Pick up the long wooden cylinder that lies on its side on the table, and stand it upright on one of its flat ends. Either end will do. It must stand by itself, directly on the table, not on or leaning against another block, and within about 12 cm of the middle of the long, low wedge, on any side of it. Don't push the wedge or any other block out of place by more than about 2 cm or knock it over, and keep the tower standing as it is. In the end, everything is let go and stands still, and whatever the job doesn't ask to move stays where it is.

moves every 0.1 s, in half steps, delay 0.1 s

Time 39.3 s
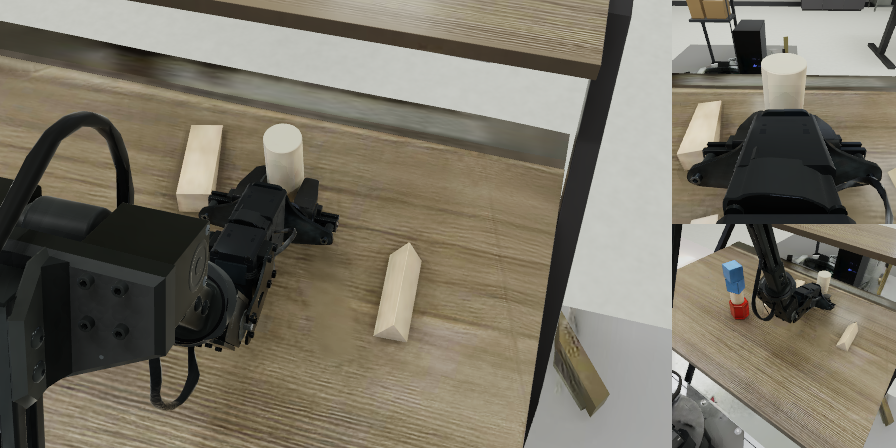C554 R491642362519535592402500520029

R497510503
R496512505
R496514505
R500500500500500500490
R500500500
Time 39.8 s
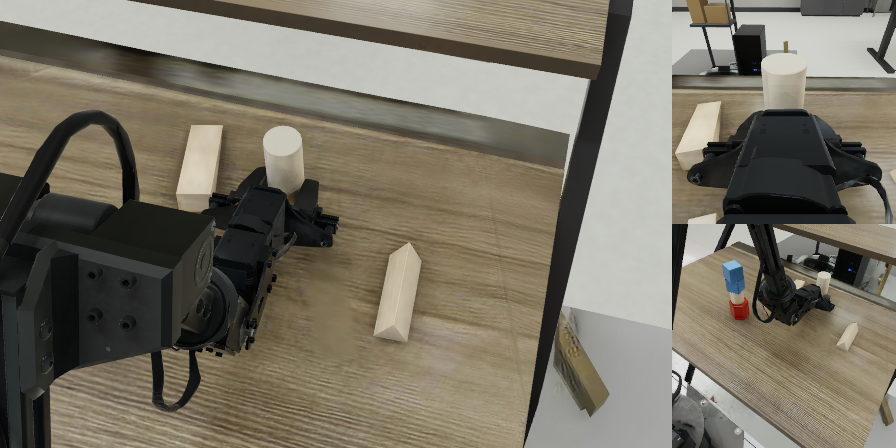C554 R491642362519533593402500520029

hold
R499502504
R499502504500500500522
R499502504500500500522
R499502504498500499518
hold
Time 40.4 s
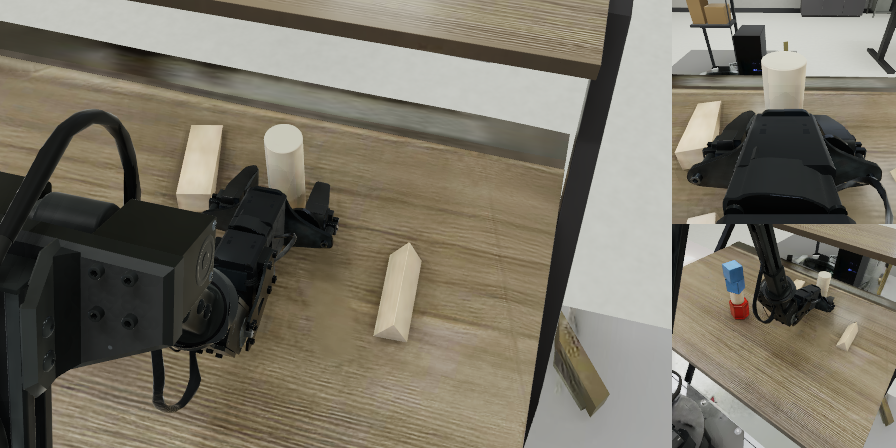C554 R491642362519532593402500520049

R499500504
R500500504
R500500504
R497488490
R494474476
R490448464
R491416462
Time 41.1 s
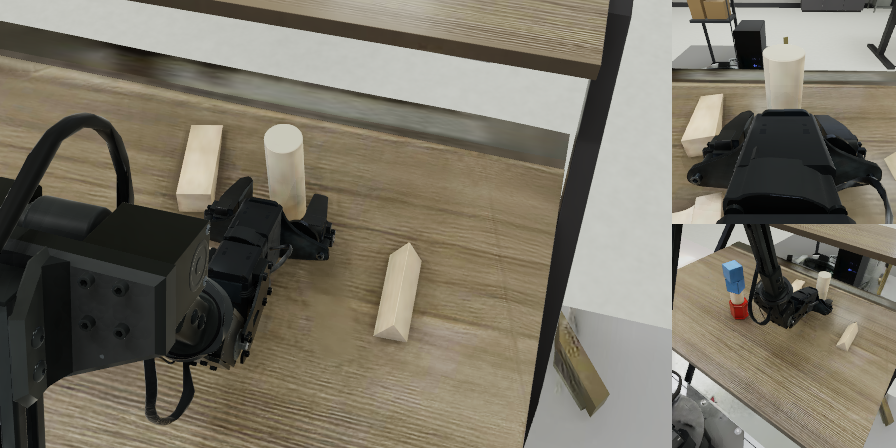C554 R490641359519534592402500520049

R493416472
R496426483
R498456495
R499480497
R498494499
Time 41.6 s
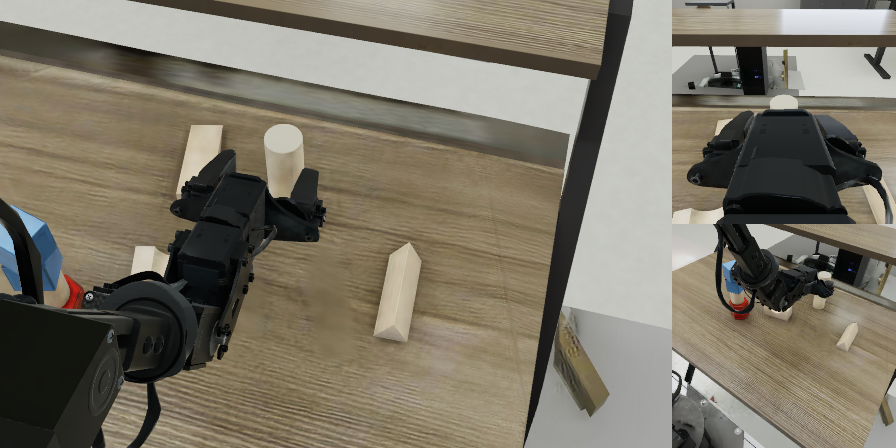C554 R489627353519531593402501520049

hold
hold
R499496502
hold
R497496501
R499496502
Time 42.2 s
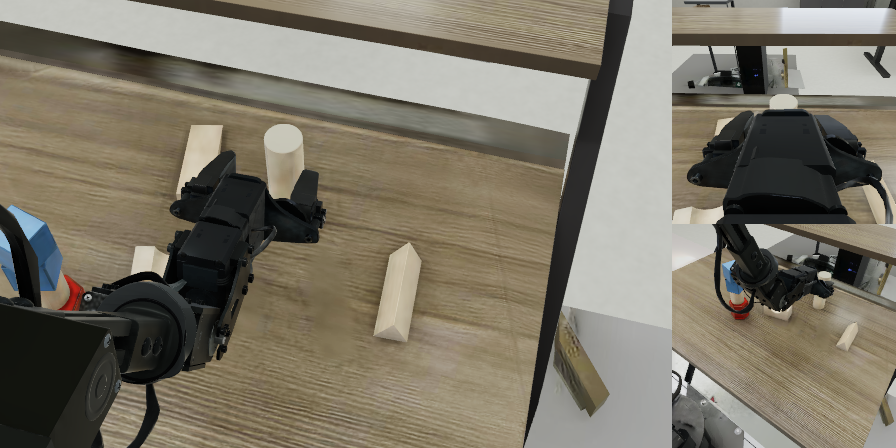C554 R489627353520532593402500521049

hold
R499496502
hold
R499496502
R499496502
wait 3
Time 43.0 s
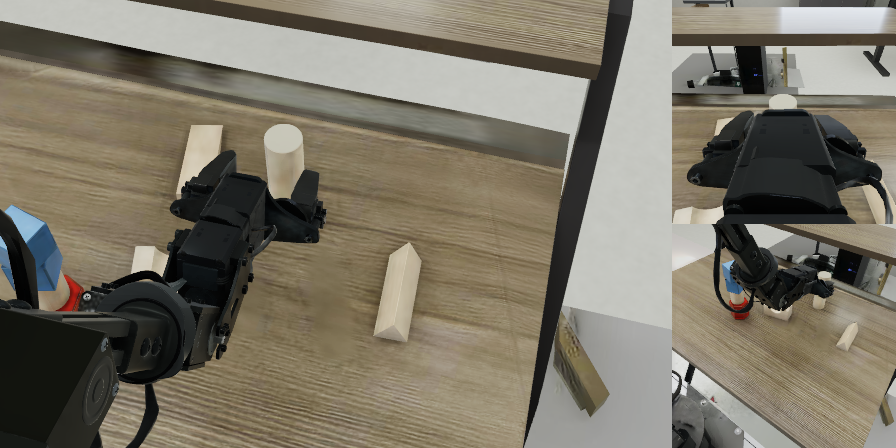C554 R489626353520533592402500521049

hold
hold
hold
hold
hold
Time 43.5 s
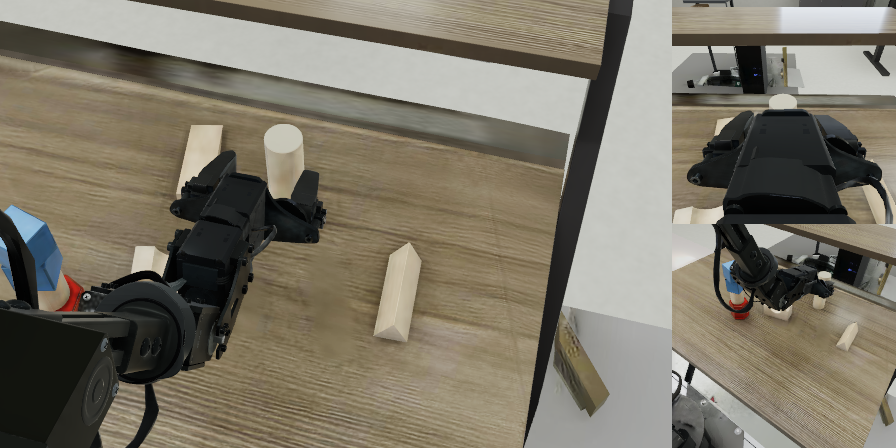C554 R489626353520533592402500521049

hold
hold
hold
hold
hold
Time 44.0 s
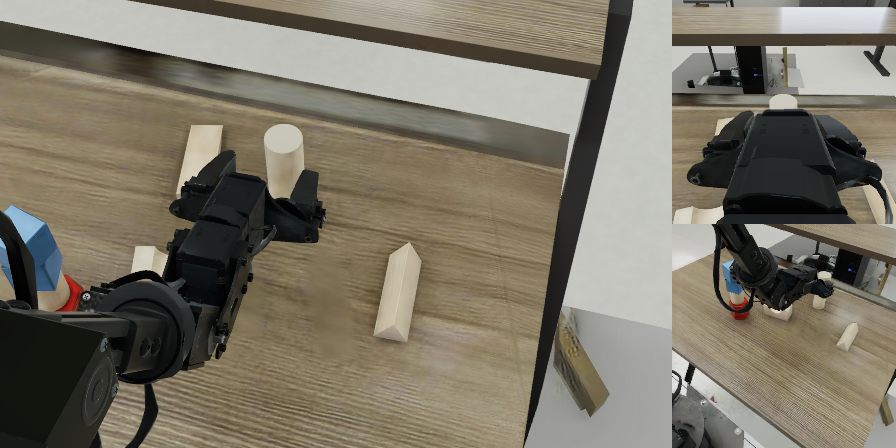C554 R489626353520533592402500521049

done
